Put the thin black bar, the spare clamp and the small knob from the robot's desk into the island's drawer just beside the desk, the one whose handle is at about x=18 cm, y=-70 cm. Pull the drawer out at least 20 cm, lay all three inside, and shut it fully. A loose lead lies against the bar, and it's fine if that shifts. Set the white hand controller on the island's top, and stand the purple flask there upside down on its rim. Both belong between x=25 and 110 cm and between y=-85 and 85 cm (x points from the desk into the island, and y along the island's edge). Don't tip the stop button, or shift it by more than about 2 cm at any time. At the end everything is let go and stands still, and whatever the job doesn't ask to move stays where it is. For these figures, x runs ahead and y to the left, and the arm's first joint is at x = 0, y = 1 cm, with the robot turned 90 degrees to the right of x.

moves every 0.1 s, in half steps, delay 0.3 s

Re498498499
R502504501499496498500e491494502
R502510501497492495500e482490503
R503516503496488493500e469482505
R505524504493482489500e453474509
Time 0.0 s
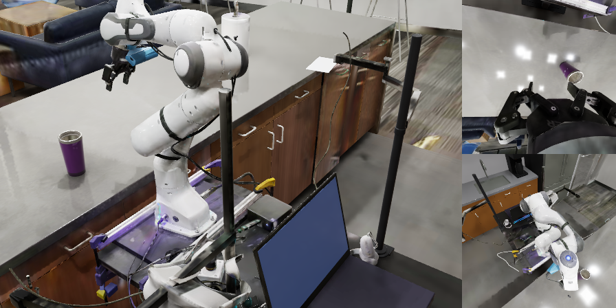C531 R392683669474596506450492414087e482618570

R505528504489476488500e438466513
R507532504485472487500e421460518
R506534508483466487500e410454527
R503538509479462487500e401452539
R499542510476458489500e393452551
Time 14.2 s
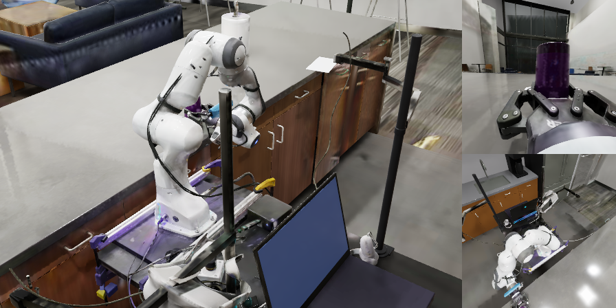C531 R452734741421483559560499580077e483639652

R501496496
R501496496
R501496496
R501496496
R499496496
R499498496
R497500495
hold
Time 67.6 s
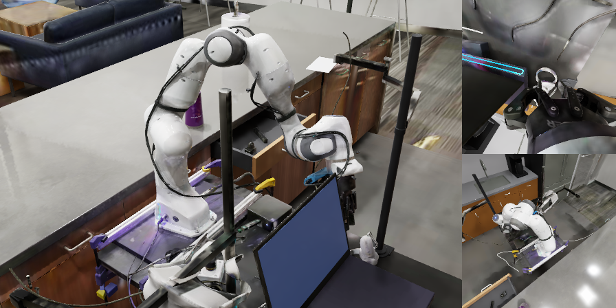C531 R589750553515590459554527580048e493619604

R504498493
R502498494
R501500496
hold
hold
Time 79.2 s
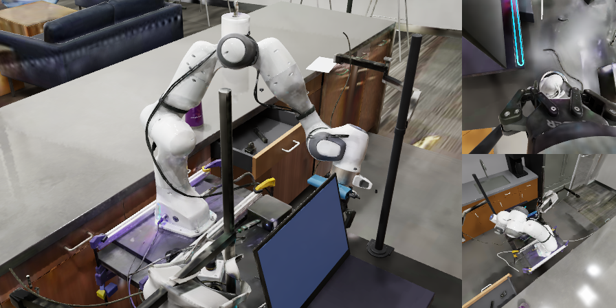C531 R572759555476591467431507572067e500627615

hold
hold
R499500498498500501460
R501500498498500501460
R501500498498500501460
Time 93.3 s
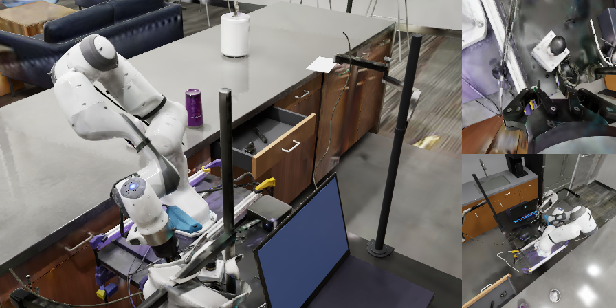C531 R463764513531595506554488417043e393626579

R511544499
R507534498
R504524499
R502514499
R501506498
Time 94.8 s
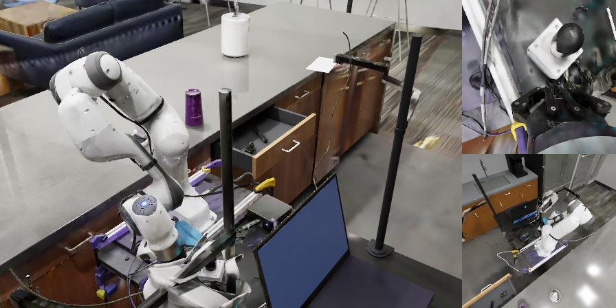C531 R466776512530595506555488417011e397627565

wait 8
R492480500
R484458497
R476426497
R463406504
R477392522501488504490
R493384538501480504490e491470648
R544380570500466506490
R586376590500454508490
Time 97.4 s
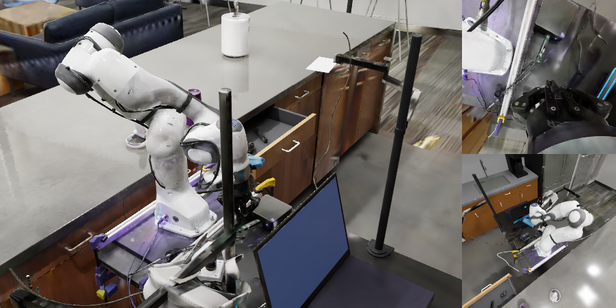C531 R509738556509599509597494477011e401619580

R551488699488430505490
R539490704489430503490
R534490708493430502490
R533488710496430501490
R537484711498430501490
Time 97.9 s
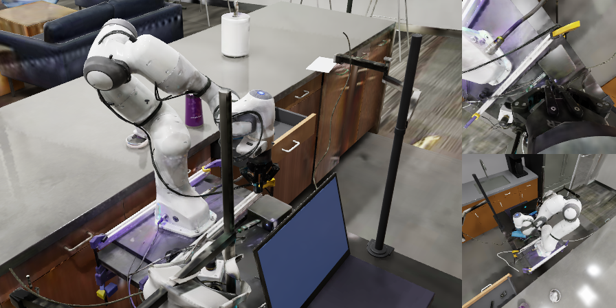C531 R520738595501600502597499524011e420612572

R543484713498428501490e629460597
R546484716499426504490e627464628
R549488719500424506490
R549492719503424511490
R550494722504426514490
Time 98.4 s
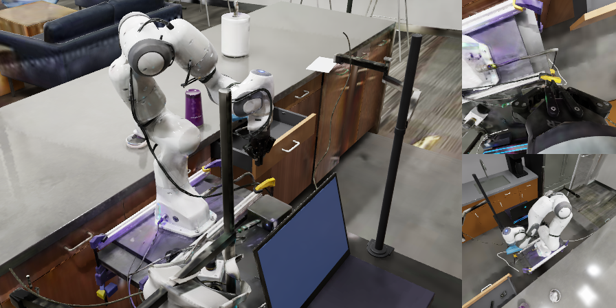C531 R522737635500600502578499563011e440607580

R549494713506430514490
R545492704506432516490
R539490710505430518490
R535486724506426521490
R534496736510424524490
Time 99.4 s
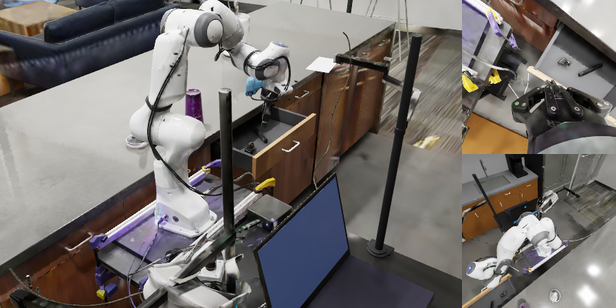C531 R531741710484599501502499600011e468618634

R512590660514452523490
R502594632515462521490
R488588597514476517490
R479580569512484514490
R478560552513490512490
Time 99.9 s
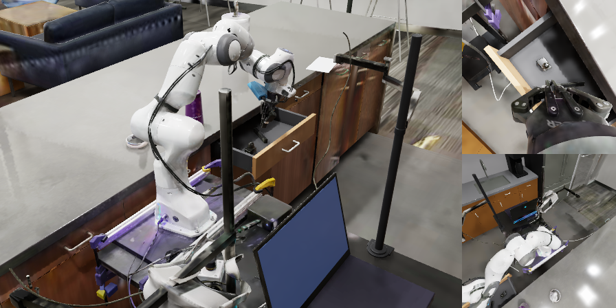C531 R533762739475597497469496595011e480642656

R480546544514494510490e507548519
R485528542514496508490e502534513
R489518538513496506490
R493504538513496504490
R495494538511496503490
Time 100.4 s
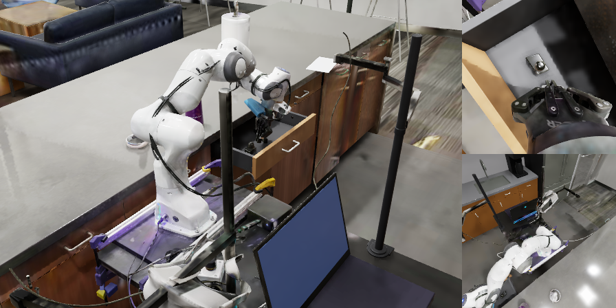C531 R527783743471596495465494593011e484658663

R498488535511496503490
R498488533511496503490
R498488533511496503490
R498488533511498503490
R499488531511498503490
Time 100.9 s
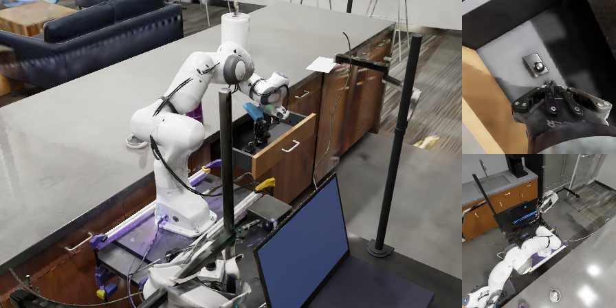C531 R526786744471596496464493593011e483660664

R499488531511498503490
R499488531511498503490
R499488531511496503490
R506474514506498502534
R513460500500500500534
R525420501500500500533
R534376506502500501525
R544328499503506505515
R553288489503510509506
R564306440503530518500
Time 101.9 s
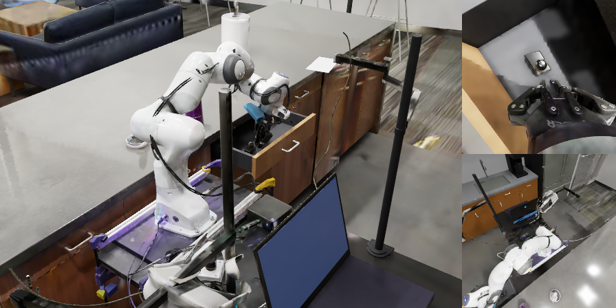C531 R529785743473596495464495593039e483658663

R571340396503548524500
R571388354504562528500
R563422333507568533500
R547458337508576536500
R534478352509584538500e529440423
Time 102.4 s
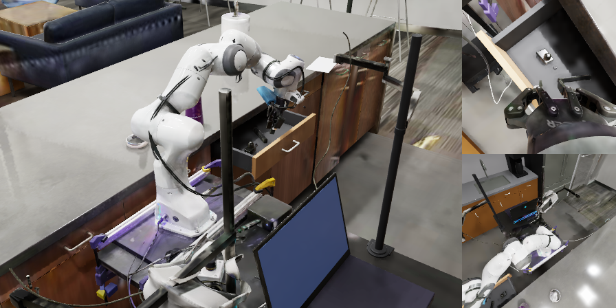C531 R545762731469595499484496599045e487649656

R507524406509586538500e529476452
R490566455508586536500
R474580505508574530500
R473588534508562523500
R464552558508542515500
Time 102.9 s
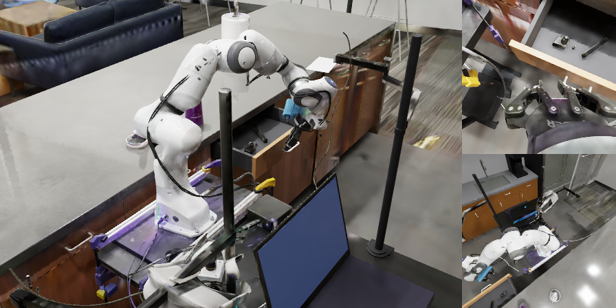C531 R555768701455587519536498593045e495644647

R457512573510526509500
R462476576511514503500
R468454572512508502500
R472448565513506500500
R472446558512504502500
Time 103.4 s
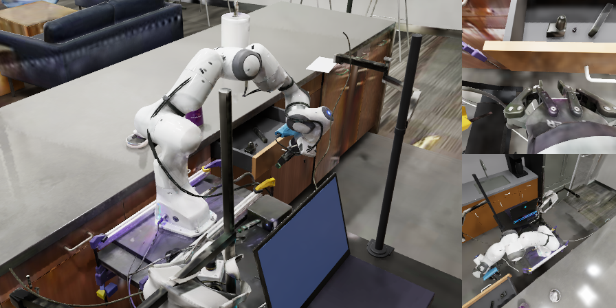C531 R548787703454584529559504581045e497650648

R464444558514504502500
R456444562514504502500
R438442575518504510500
R414442591524504518500
R389440611530504526500
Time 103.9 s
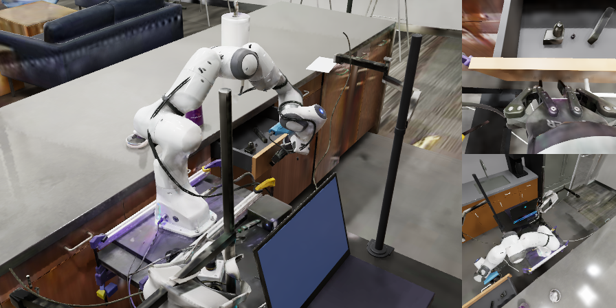C531 R543787709455584529559504580045e495650651

R376440621534502531500
R371438624536500534500
R374436621538500534500
R386436614535500529500
R399438606532500524500
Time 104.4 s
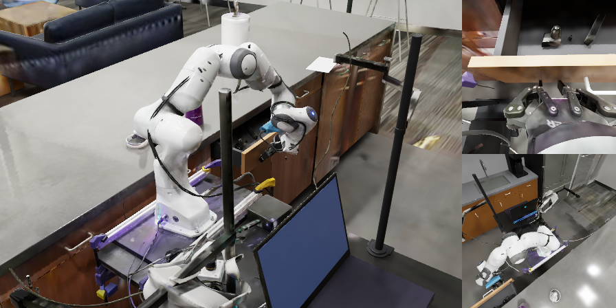C531 R528787720448577537561504579045e493650652

R415440596526498518500
R425442590523498513500
R435444585520498508500
R440446582517500505500e469482512
R445448578516500503500e469482512
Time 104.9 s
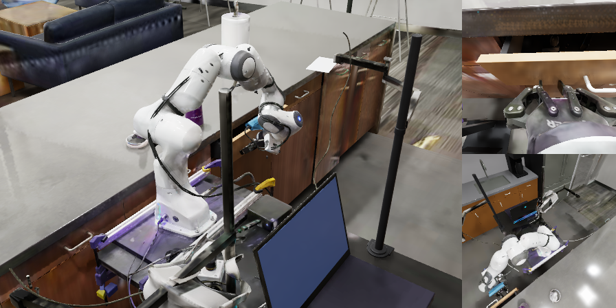C531 R509786734439566543561505579045e491651655

R450448575515502500500
R457448568515502500500
R465448562514502502500
R473448557514502502500
R479448550513502504500
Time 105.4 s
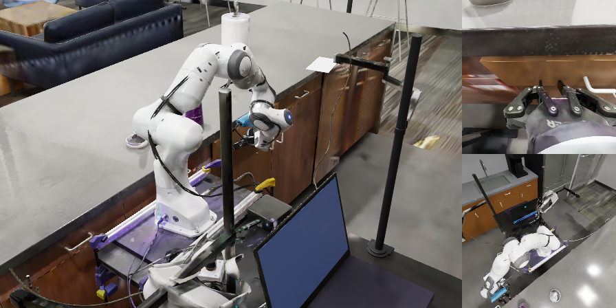C531 R499786742438565544560504580045e488651658

R489448545513504504500
R494448542513504504500
R497448539511504503500
R497448539511504503500
R497448539511504503500
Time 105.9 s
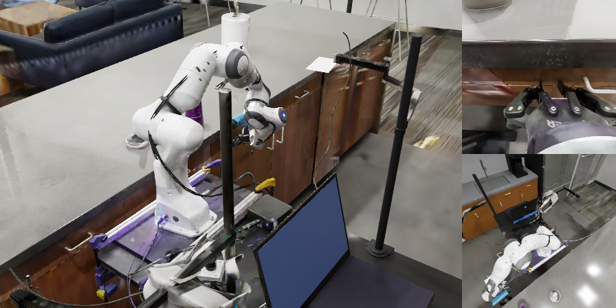C531 R495786744438565544560504580045e486651659

R497448539511504503500
R497450537512502502500
R494452534511500503500
R491458529510500503500
R490460526510500503500
R486464525509498505500
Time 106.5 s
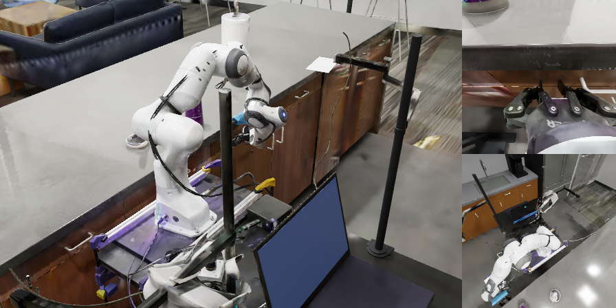C531 R497785746439565545561502579045e485651659

R485470521507498504500
R482476518507498506500
R481478515507498506500
R481480515507498506500
R502484499503498503540
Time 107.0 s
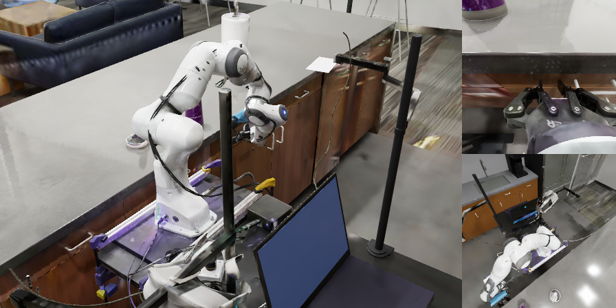C531 R498782747439564547562501579045e485650658

R522490482502500501540
R544478463501500502540
R567470445501498502531
R583442427503498505522
R590418414503494503513
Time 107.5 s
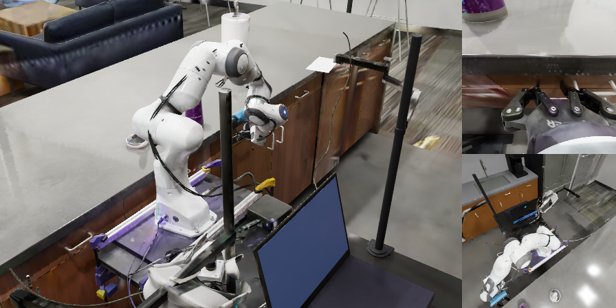C531 R499781747440564548562500578065e486649657

R579390419501494502500
R559370428499494502500
R535374439498494501500
R518386447494496500500
R506416452492496500500
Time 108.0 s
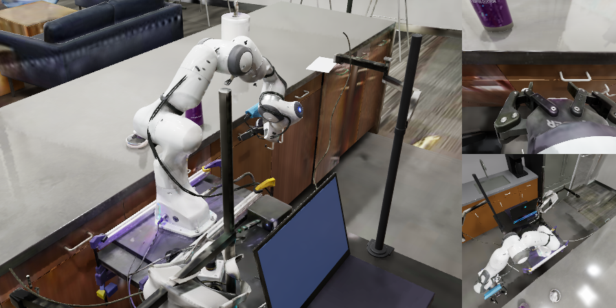C531 R514767740438560551562498578087e489643651

R501442454492496500500
R501472456491498502500
R502492459491498502500
R501504461491498502500
R503508463491496502500
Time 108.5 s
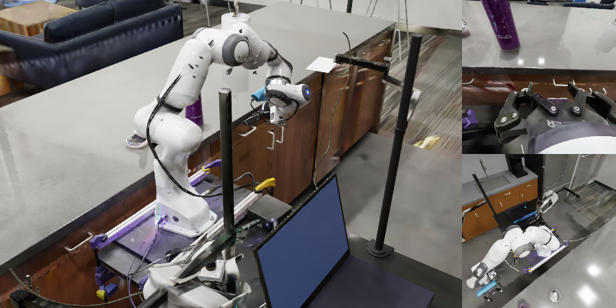C531 R516749738438560551562497579087e487633644

R504508466491496502500
R505506468494496500500
R506504475
R503502484
R498500491
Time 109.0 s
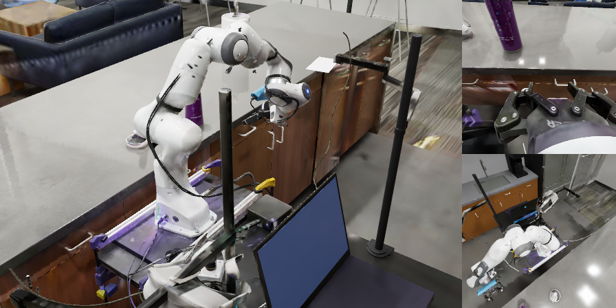C531 R516750735438561549561499579087e486632643

R496498499
R498498501
hold
hold
hold
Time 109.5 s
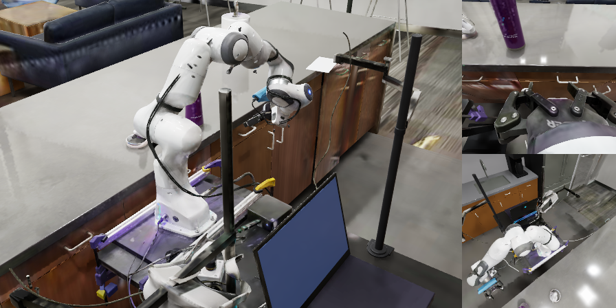C531 R516750733437561548560500580087e486632643

hold
hold
hold
hold
hold
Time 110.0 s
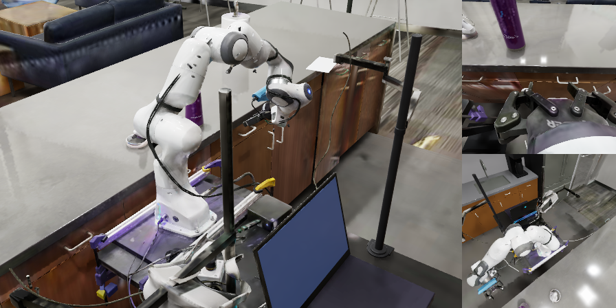C531 R516750733437561548560500580087e486632643

hold
hold
hold
hold
hold
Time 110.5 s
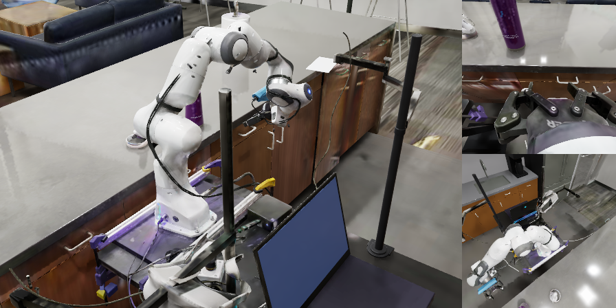C531 R516750733437561548560500580087e486632643

hold
hold
hold
hold
hold
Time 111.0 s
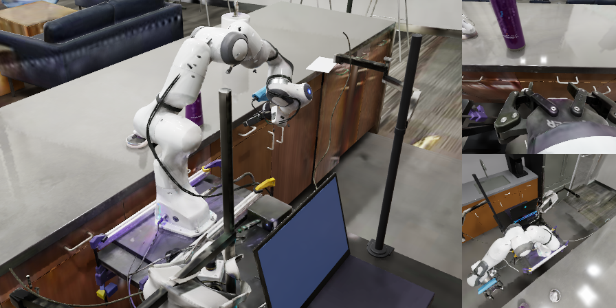C531 R516750733437561548560500580087e486632643

done
